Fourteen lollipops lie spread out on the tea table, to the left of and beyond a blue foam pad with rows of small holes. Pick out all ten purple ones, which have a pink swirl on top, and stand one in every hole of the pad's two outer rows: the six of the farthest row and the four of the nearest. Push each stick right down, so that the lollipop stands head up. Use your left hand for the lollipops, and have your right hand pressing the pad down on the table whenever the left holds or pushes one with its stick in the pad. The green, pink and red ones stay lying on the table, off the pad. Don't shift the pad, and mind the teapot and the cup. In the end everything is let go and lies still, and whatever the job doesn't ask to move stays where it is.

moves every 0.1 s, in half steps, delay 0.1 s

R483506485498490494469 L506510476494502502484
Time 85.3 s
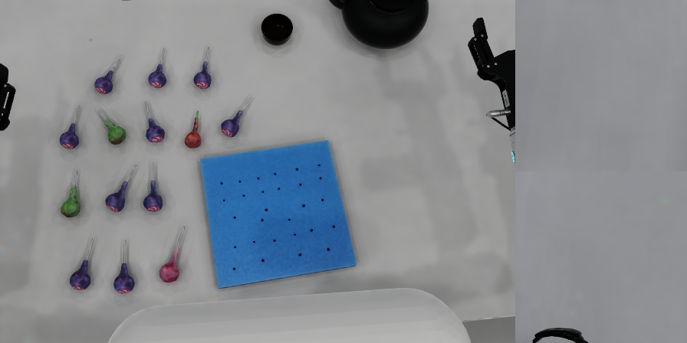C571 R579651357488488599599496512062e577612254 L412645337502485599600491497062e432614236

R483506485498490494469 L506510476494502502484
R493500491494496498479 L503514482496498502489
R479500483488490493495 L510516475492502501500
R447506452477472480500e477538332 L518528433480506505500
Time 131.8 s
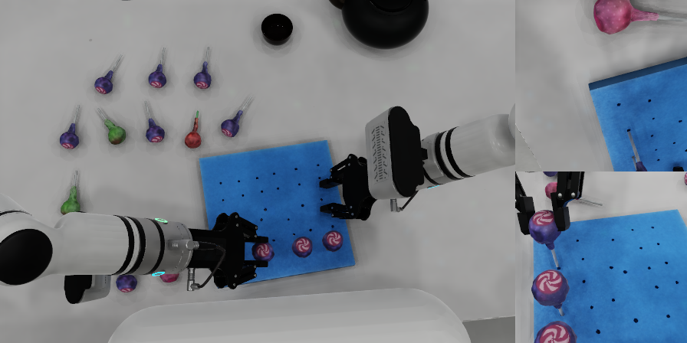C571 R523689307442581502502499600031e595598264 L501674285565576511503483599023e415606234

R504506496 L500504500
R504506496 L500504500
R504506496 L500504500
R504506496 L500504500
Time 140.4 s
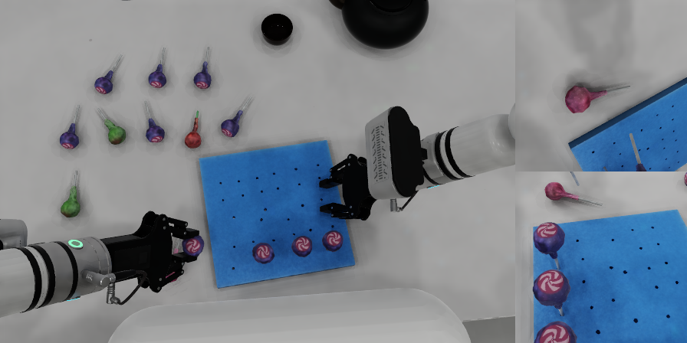C571 R523689307442581502502499600031e595598264 L480666286559576527507462592023e401596220

R504506496 L548516507467482488490e543540541
R504506496 L542522507479490491490
R506506496 L526524504490496495490
R506506496 L518520501
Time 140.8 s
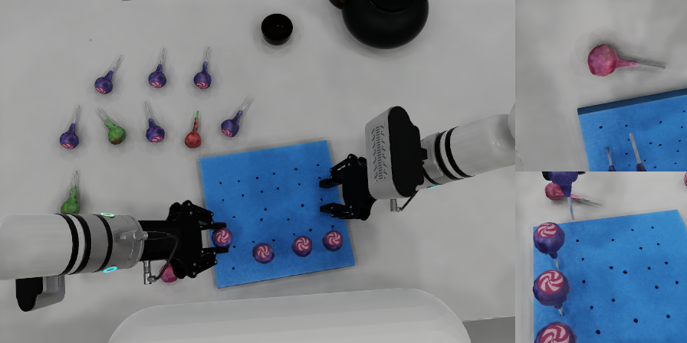C571 R523689307442581502502499600031e595598264 L488670288563576518492484598023e408603228

R504506496 L508512501
R504506496 L504508502
R506506496 L502504502
R506506496
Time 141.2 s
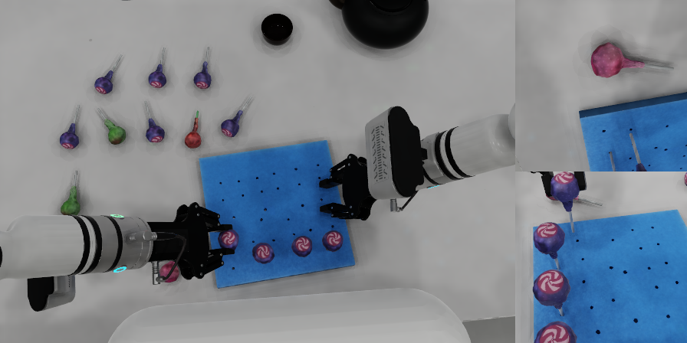C571 R523689307442581502502499600031e595598264 L490672288563576518491484598023e410604229

R504506496
R504506496
R506506496
R506506496
R504506496
R504506496
R506506496 L503500484498500500490
R506506496 L506498468496500500490
R504506496 L504500464494500502490
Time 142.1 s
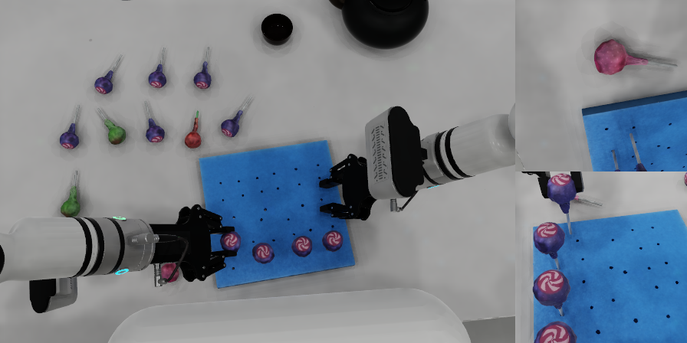C571 R523689307442581502502499600031e595598264 L491672287564575517492485598023e410604228

R504506496 L498502472
R506506496 L497506486
R506506496 L496510494
R504506496 L496510498
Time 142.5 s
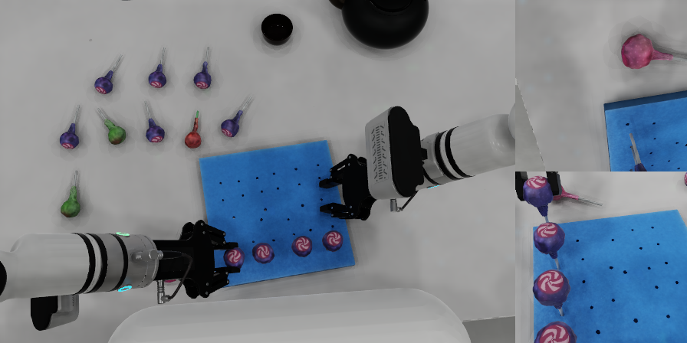C571 R523689307442581502502499600031e595598264 L491672283563576515492487599023e410604226

R504506496 L498506498
R506506496 L498504498
R506506496
R504506496
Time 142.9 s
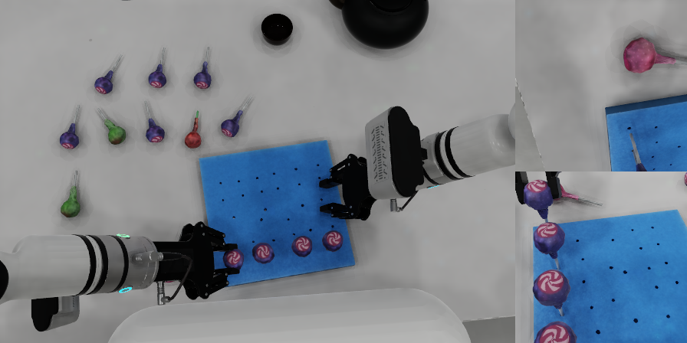C571 R523689307442581502502499600031e595598264 L491673282563576515492487599023e410604225

R504506496
R506506496
R506506496
R504506496
R504506496
R506506496 L498502500
R506506496 L496506500
R504506496 L498506500
R504506496
R506506496 L500502500
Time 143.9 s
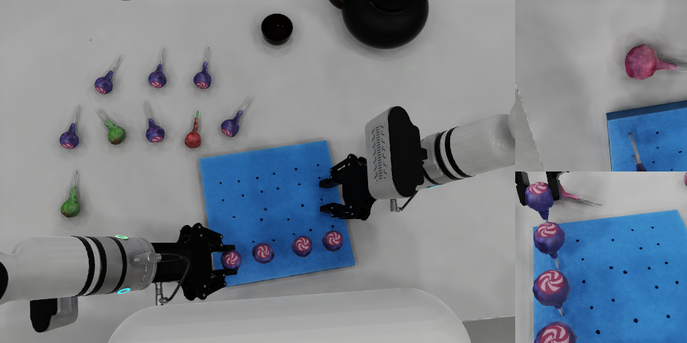C571 R523689307442581502502499600031e595598264 L490674282563576515492487599023e410604225

R506506496
R506506496 L500502500
R504506496 L502502500
R504506496 L502504500
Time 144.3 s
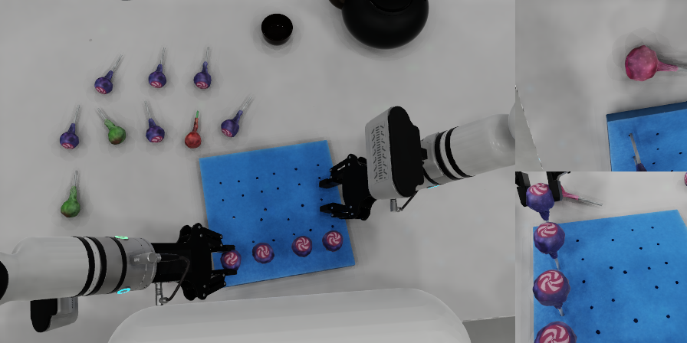C571 R523689307442581502502499600031e595598264 L490675282563576515492487599023e410605225

R506506496
R506506496 L500504500
R504506496 L500506500
R504506496 L500508500
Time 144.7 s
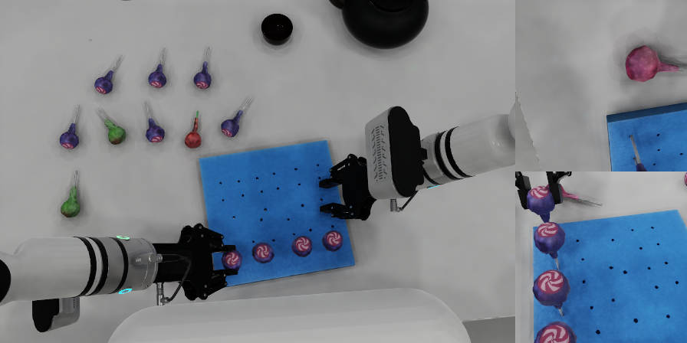C571 R523689307442581502502499600031e595598264 L491676282563576515492487599023e410605225

R506506496 L500508500
R506506496 L498508500
R506506496 L498508500
R504506496 L498506500
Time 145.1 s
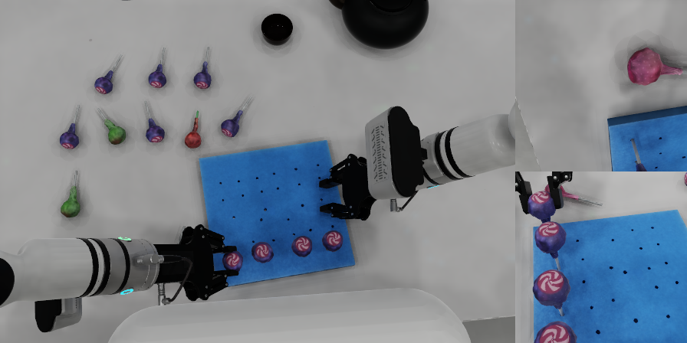C571 R523689307442581502502499600031e595598264 L491677282563576515492487599023e411605225

R504506496
R506504496
R506506496
R504506496
R506506496
R506506496
R506506496
R506506496 L500500500500500500515
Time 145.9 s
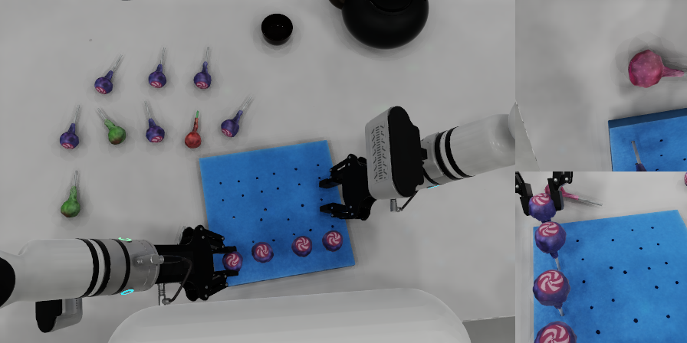C571 R523689307442581502502499600031e595598264 L491677282563576515492487599023e411605225

R506506496 L500498500500500500515
R504506496 L490486499500500500512
R504506496 L482472499
R506506496 L473462512511514509500
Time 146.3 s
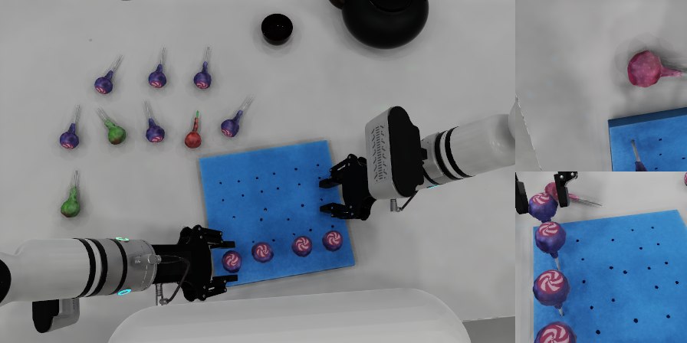C571 R523689307442581502502499600031e595598264 L489676282563576515492487599036e410604226

R506506496 L469458522523530518500
R506506496 L471462540538548529509
R506506496 L473472548544558535509
R506506496 L483480553548562537506
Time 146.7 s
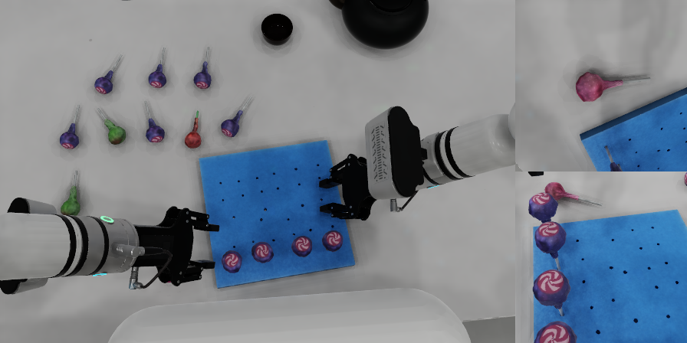C571 R523689307442581502502499600031e595598264 L483669288553583516525466591044e405599234

R506506496 L487488553550562537500e506486557
R506506496 L493494552548562537500e513494547
R506506496 L497498550546560535500
R506506496 L501498550548562535500
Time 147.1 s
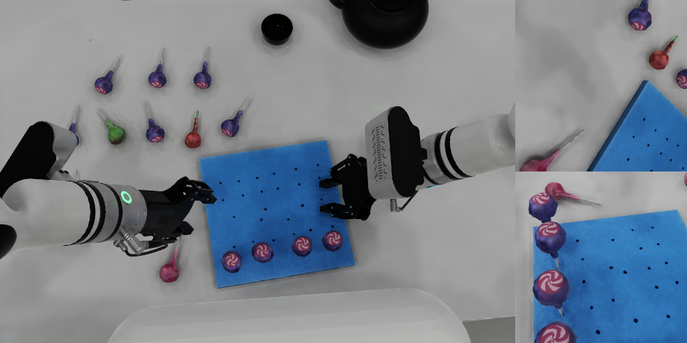C571 R523689307442581502502499600031e595598264 L480668299539589525570454554045e406595244

R504506496 L501500552548560535500
R504506496 L502504554548560535500
R506506496 L502508554548562535500e511504509
R506506496 L502512554548560535500e510510499
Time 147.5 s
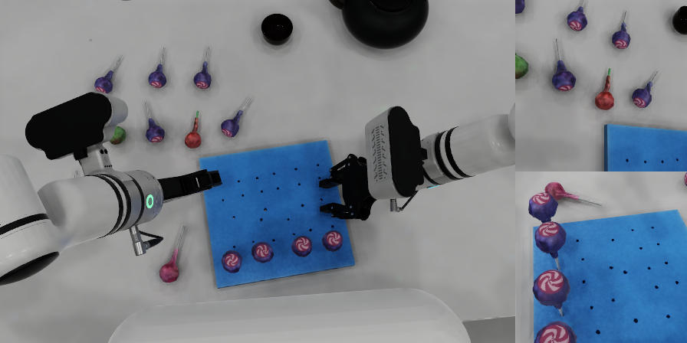C571 R523689307442581502502499600031e595598264 L479670308531587538593464508045e407594250

R506506496 L505518550548558533500
R506506496 L505524542542552529500
R506506496 L504526536534546526500
R506506496 L505526522521530515500
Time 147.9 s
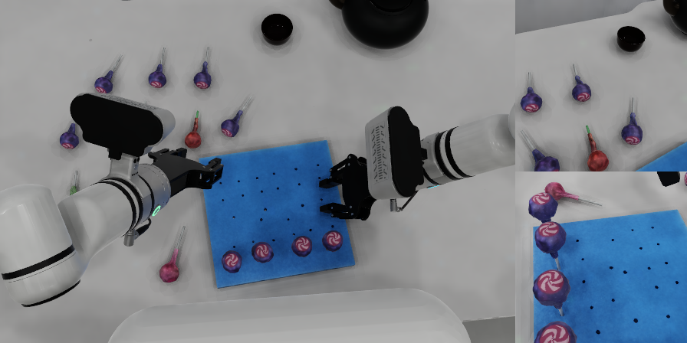C571 R523689307442581502502499600031e595598264 L478675318529579554591495459045e409596249

R506506496 L507520514514516507500e511518487
R506506496 L508510505506506502500e509516487
R506506496 L506504498
R506506496 L504498500
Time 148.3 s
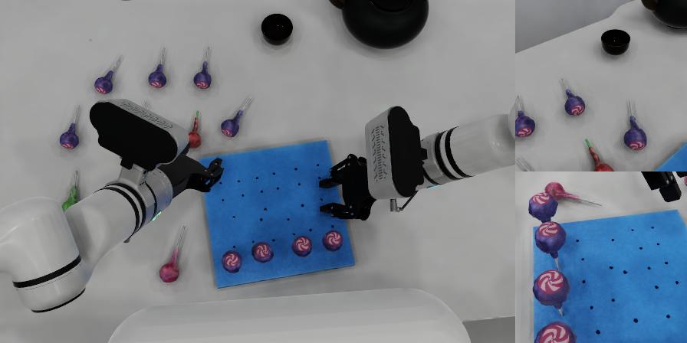C571 R523689307442581502502499600031e595598264 L479678320530577556588500452045e410597248

R506506496
R506506496
R506506496
R506506496
R506506496
R506506496 L515510523
R506506496 L527522544
R506506496 L540532561
R506506496 L548538565
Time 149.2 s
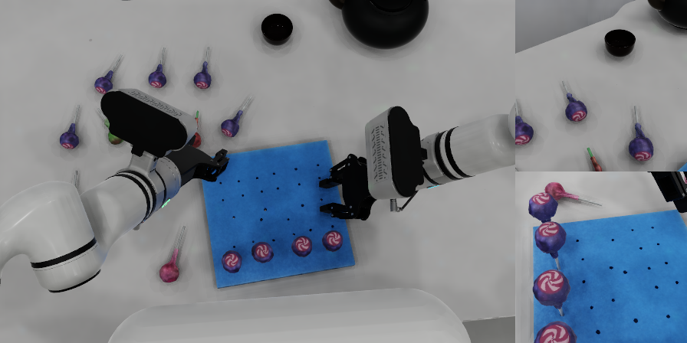C571 R523689307442581502502499600031e595598264 L481681326529577556588500453045e414598252

R506506496 L543536555
R506506496 L537528541e553514521
R506506496 L525520524500502498489e536512508
R506506496 L517516513500500498489
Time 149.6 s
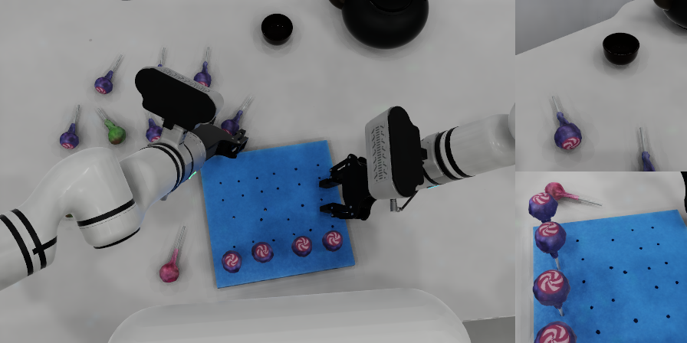C571 R523689307442581502502499600031e595598264 L487689336530577556588501453044e425600259

R506506496 L510506507500500500470
R506506496 L506500502500502500476
R506506496 L502498502500502500485
R504506496 L500498502502502500490
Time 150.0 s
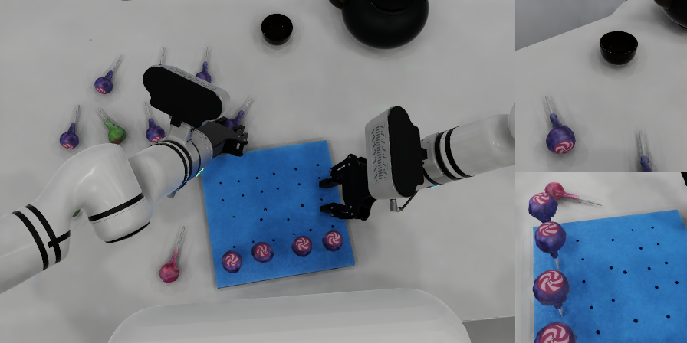C571 R523689307442581502502499600031e595598264 L489690337531577556588499453023e427601259

R506506496 L498500502502500500490
R506506496 L498500500500500500490
R506506496
R506506496
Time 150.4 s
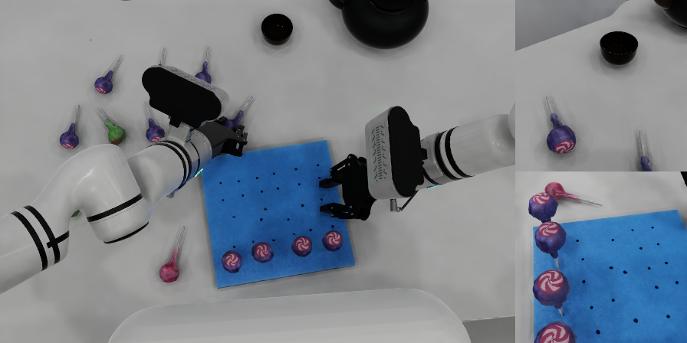C571 R523689307442581502502499600031e595598264 L489690337530577556588500453023e427601259

R506506496
R506506496
R506506496
R506506496
R506506496
R506506496
R506506496 L502478498498496494490
R506506496 L502458494495492486490
R506506496 L501448490482478465490
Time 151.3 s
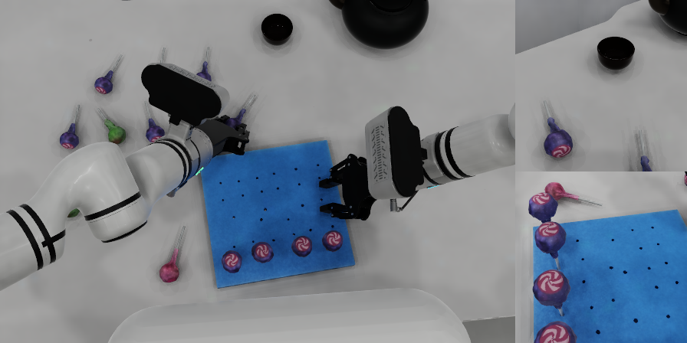C571 R523689307442581502502499600031e595598264 L490687336533576556588496453023e425600259

R506506496 L499450486469466448490
R506506496 L505448484458460439490
R506506496 L511450481450458437490e460464505
R506506496 L517452483445456444490e476476504
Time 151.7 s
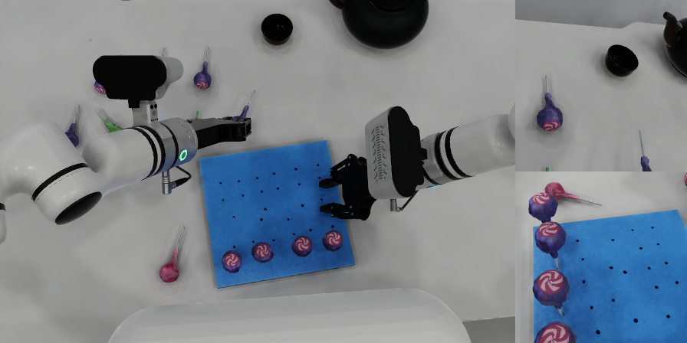C571 R523689307442581502502499600031e595598264 L493677332549574547587455480023e416594260

R504506496 L524458477437452446490
R506506496 L526470474433452456490
R506506496 L528472476432450462490
R506506496 L532476476434450470490
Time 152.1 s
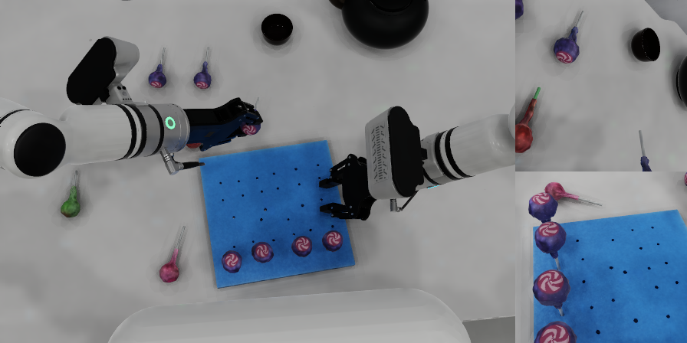C571 R523689307442581502502499600031e595598264 L498669328561572533562430535023e414591261

R506506496 L534482476434446474490
R506506496 L535486480437444478490e519500515
R506506496 L539488479439442480490e521504511
R506506496 L544496477441440482490
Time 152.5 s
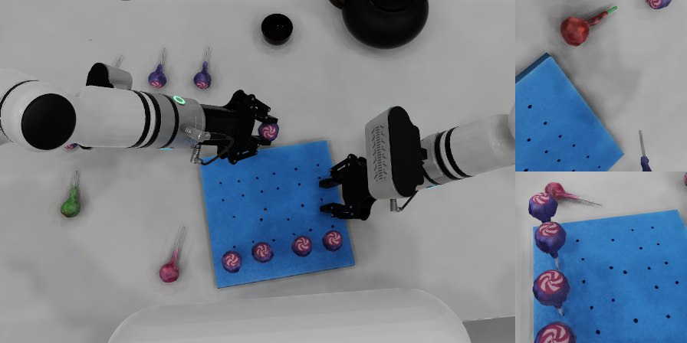C571 R523689307442581502502499600031e595598264 L505665323563574524517456588023e417589265

R506506496 L543500481443438482490
R506506496 L539508484451444487490
R506506496 L537514486459450489490
R506506496 L533520490472466492490
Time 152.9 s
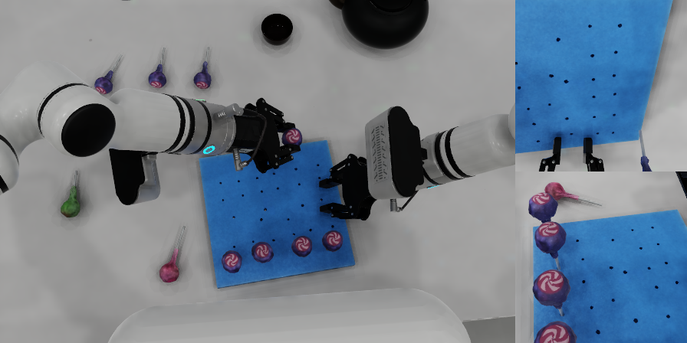C571 R523689307442581502502499600031e595598264 L512666321561575524476489596023e422591267

R506506496 L531526492484480495490
R506506496 L518528495492488499490
R506506496 L514524497
R506506496 L508518501
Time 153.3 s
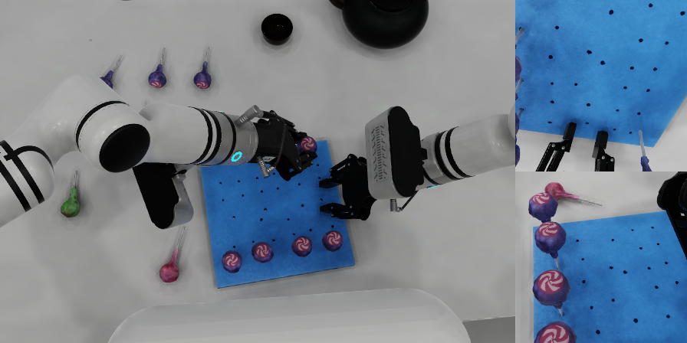C571 R523689307442581502502499600031e595598264 L516670320560576524462500593023e426594267

R506506496 L506512500
R506506496 L504504498
R506506496
R506506496
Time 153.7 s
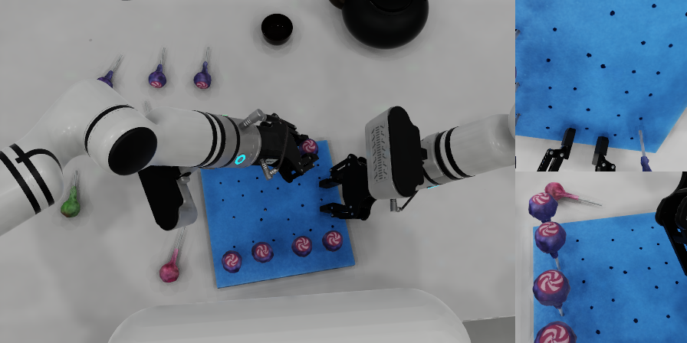C571 R523689307442581502502499600031e595598264 L517672320560576524462500593023e428595267

R506506496
R506506496
R506506496
R506506496
R506506496
R506506496 L516500501
R506506496 L530498504
R506506496 L532496504
R506506496 L526496506
R506506496 L512500505
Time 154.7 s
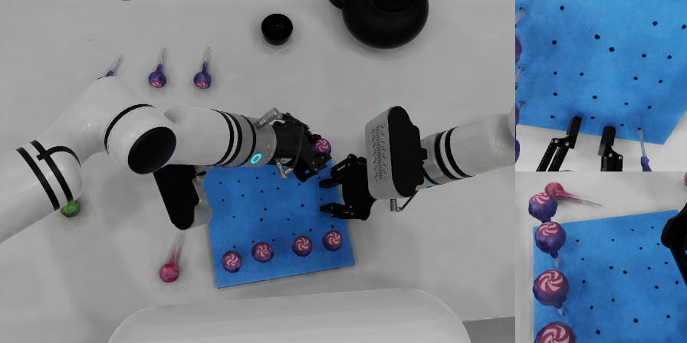C571 R523689307442581502502499600031e595598264 L521672320560577524462500593023e431595268

R504506496 L506504502
R506506496 L500506502
R506506496 L500506502
R506506496 L498504502
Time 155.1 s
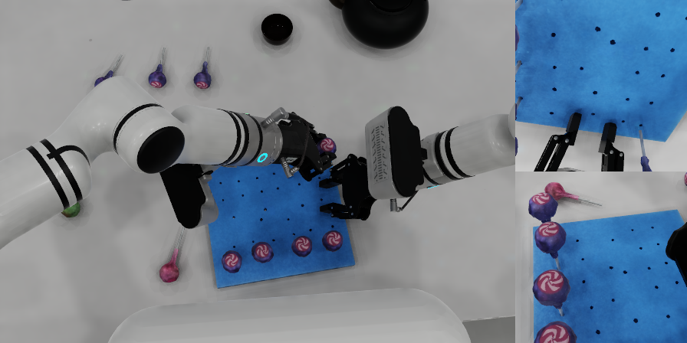C571 R523689307442581502502499600031e595598264 L523673320560576524462500593023e433595268

R506506496
R506506496
R506506496
R506506496
R506506496
R506506496
R506506496
R506506496 L498502500
R506506496 L496504500
R506506496 L496504500
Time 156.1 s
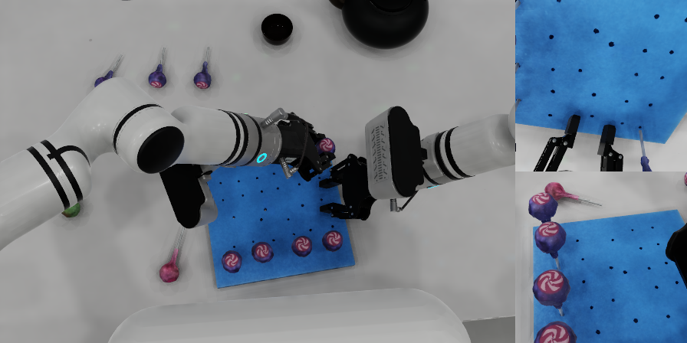C571 R523689307442581502502499600031e595598264 L522673320560576524462500593023e433595268

R506506496 L498504500
R506506496 L500504500
R506506496 L500504498
R506506496 L502504498
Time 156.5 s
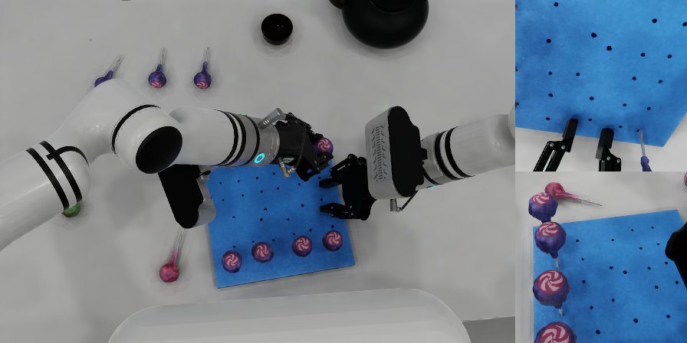C571 R523689307442581502502499600031e595598264 L522674321560576524462500593023e433596268

R506506496 L502504498
R506506496 L502504498
R506506496
R506506496 L500504498e500492506
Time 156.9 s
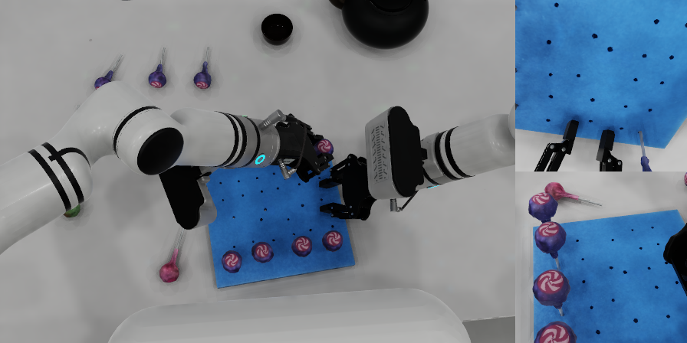C571 R523689307442581502502499600031e595598264 L522675321560576524462500593023e433596268

R506506496 L500506500e499492508
R506506496 L500506502
R506506496 L500508500
R506506496 L500508498
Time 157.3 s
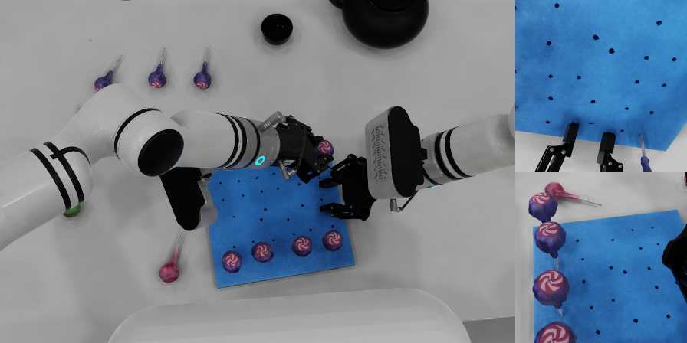C571 R523689307442581502502499600031e595598264 L522676321560576524462500592023e433595268

R506506496 L500508498
R506506496 L500506500
R506506496
R506506496
